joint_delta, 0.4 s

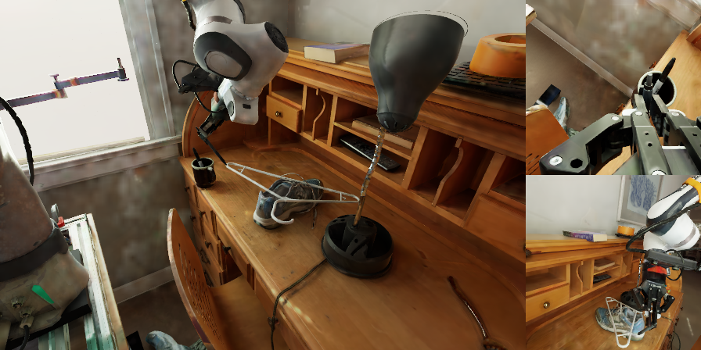R joints 6 3 -5 -134 42 113 30, 426 153 231, -26 60 -76, 83 54 14, 8. Camera 152 -532 547, 48 70 -53, 83 -56 0

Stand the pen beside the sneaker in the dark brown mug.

R526540530526601508564493
